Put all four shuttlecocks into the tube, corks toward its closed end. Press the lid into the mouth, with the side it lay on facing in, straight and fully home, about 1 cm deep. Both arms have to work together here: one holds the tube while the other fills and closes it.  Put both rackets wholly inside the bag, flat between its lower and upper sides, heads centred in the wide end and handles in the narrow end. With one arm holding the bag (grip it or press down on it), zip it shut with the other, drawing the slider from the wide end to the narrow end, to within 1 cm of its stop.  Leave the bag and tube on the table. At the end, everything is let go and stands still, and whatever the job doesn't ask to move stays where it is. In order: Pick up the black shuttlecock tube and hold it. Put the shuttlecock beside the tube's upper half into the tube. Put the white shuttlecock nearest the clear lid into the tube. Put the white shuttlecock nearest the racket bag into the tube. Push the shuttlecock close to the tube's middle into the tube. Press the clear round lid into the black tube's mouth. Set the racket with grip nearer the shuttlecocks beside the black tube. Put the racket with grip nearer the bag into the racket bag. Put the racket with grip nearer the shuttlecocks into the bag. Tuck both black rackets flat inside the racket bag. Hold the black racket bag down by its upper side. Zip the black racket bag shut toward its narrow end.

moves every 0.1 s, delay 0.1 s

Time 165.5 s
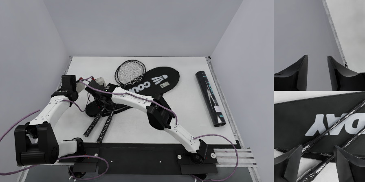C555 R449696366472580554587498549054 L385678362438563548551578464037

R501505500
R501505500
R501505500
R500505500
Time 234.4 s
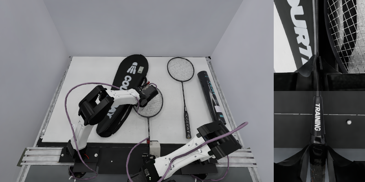C555 R514705276499591541600500504026 L484705379470565570564568463008

R487501506 L500497503
R488501506 L500497503
R488500507 L500497503
R489500508 L500497503
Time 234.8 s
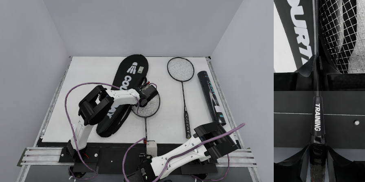C555 R511705276498591541600500505026 L484705379470565570564568463008

R491500508 L500497503
R493500508 L500497503
R494500508 L500497503
R495500508 L500497503
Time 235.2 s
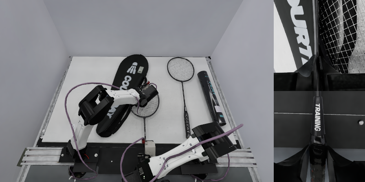C555 R510705276499591540600499505026 L484705379470565569564568463008

R495500508 L500497503
R496500508 L500497503
R496500507 L501497503
R496500507 L501497503
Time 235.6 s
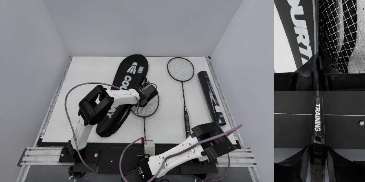C555 R509705276499592540600499505026 L484705379470565569564568463008

R497500506 L501497503
R497499505 L502497503
R497499505 L502497503
R498499505 L502497502
R498499504 L502497502
R498499504 L502497503
R499499504 L502497503
R499499504 L502497503
R499499504 L502497503
R499499504 L503497502
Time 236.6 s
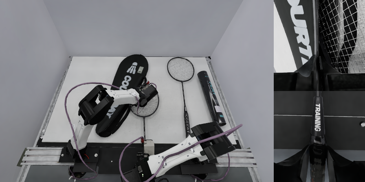C555 R509705276499592540600499504026 L483705379469565569563568463008

R499499504 L503497502
R499499503 L503497503
R499499503 L503497503
R500499503 L503497502
R500499503 L503497502
R500500502 L504497502
L504497502
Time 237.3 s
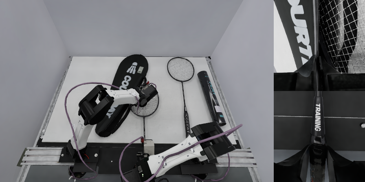C555 R509705277498591541600500505026 L483705379469565569563568464008

L504497502
L504497502
L504497502
L504497502
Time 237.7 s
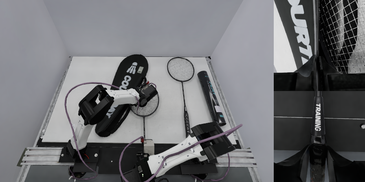C555 R508705277498591541600500505026 L483705379469565569563569464008

L504497502
L504497502
L504497503502501499508
L503497503
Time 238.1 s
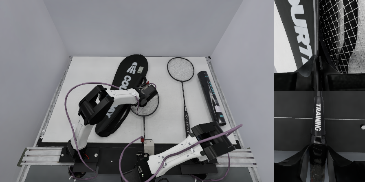C555 R508705278498591542600500505026 L483705379469565569563569464008

L502495504501501499514
R502500498 L502495503500501498507
R502501496497501499490 L504496502499502498514
R505502491493501497490 L503504487492506503506
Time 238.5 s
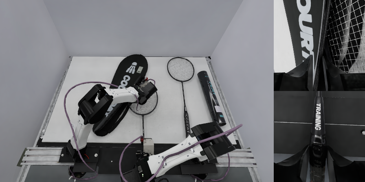C555 R507704280495588547600502506026 L482700387467558574569568478019

R506503489492502497490 L510510474488509505507
R506503488492502497490 L516513469486510506500
R506503488492502497490 L522515465485510506500
R506503488492501497490 L525518461484511507500
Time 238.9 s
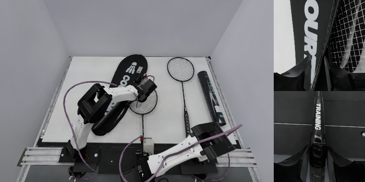C555 R507704280495588547600502506026 L484698388467555577572567483025

R506503488492501497490 L524521456482511509500
R506503489493501497490 L521522454481511511500
R505502491494501498490 L516511457482510511500
R504501493496501498490 L511501459482509512500
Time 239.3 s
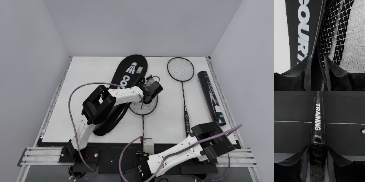C555 R508705279497590544600501505026 L492698386470556577573566481025

R503501496497501499490 L501491464481508511500
R502500498 L494486468480508510500
L479496477476506506493
L468502484473505502493
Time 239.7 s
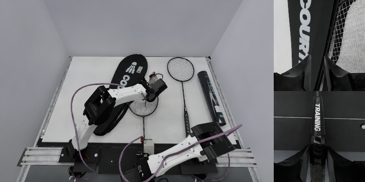C555 R508705277498591541600500505026 L495691385469556577574565482024

R500499502 L471506484474505500495
R500499502 L471505487473505496492
R500499502 L477508485472507493492
R500499502 L482512483471509493494
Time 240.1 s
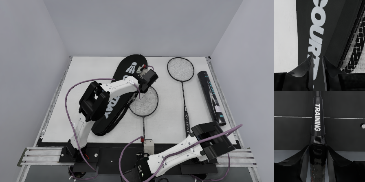C555 R508705277498591540600500505026 L483690393466563570579559486014

R500499502 L480513486471509491495
R500499502 L479512489472509488495
R500500502 L485510486473510488500
L487509487475511486496
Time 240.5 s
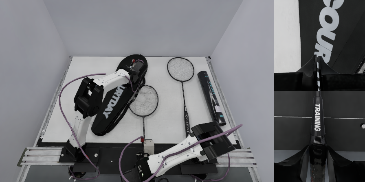C555 R508705277498591540600500505026 L470693401468574559587548487003

L490508489476511483500
L493510487477513483500
L492511490479513481500
L493513491480513480500
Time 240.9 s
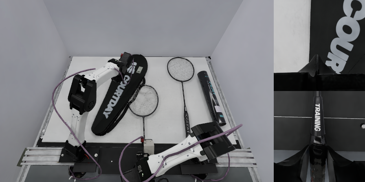C555 R508705277498591540600500505026 L459693408475581553593535491000

L499513491482514479500
L500513494484514478500
L502517496484515477500
L506521493483515478500
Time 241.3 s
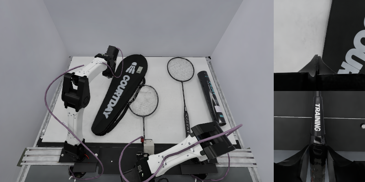C555 R508705277498591541600500504026 L447691416485585551598520496000

L511528491483516480500
L516534487484517481500
L527540479485518484500
L535542475486519487500
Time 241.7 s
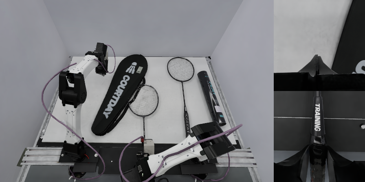C555 R509706277499591541600500504026 L439696422492587549600509499000

L539544472487519489500
L540548468486519490500
L541546467485519491500
L542541467486518492500
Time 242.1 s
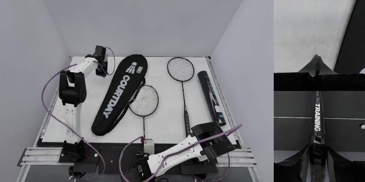C555 R509705277499591541600500504026 L439703423495587549600507498000

R498499501 L543531467486518492500
R496499501 L541526466486518492500
R492499502 L541523465486518492500
R488499502 L540523464486518492500
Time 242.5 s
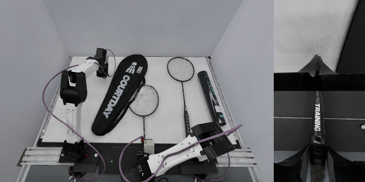C555 R508705277499591541600500504026 L440705424495586550600506498000

R484499504 L539523463485518492500
R480499504 L539524462485518492500
R480501505500497499490 L539523462485518493500
R480502506500495498490 L536520465486516493500
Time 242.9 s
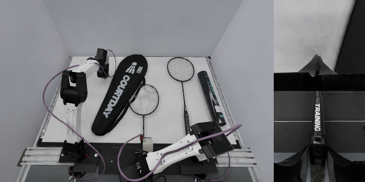C555 R505705280499591540600501501026 L443708421497588548600506494000

R480502506500495499490 L528512473488513493500
R479502506500494499490 L517506482492509493500
R476502505500495500490 L509503488494505493500
R472503506500495500490 L506502493496503494500
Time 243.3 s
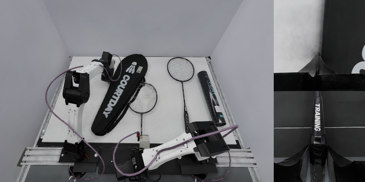C555 R503705282500591541600500501026 L449710416503591541599504484000

R466503506500496500490 L506501495497501494500
R463502507500496500490 L504500498498500496500
R461502508500496500490 L503500500
R462502508500497500490 L502500501
